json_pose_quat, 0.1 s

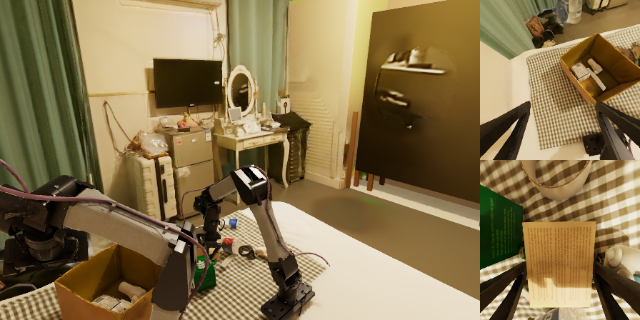R 375 -182 39, -4 29 -96, 95 -30 -13, 89. L 230 340 361, 65 -6 -76, -25 -96 -13, 90. Camera -439 409 772, 68 -66 -32, -69 -72 0
{"right": {"position": [0.375, -0.182, 0.039], "rotation": [0.129, -0.803, -0.577, -0.070], "gripper": 0.089}, "left": {"position": [0.230, 0.340, 0.361], "rotation": [0.019, -0.927, 0.141, -0.346], "gripper": 0.090}}

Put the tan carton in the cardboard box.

{"right": {"position": [0.376, -0.178, 0.036], "rotation": [0.130, -0.804, -0.576, -0.070]}, "left": {"position": [0.230, 0.340, 0.362], "rotation": [0.019, -0.927, 0.141, -0.347]}}
